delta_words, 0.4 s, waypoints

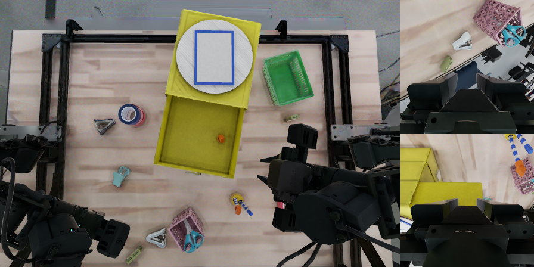R 141 456 -38, -53 84 12, -19 2 -98, 28. L -190 543 -200, 44 75 -50, 83 -55 -9, 30. Camera 699, 2 100 8, 100 -2 0

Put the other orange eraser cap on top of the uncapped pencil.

R left 8 up 1 away 59 tipnear 6 ccw 2 tipright 21 open 1 L right 0 tipaway 0 open 1
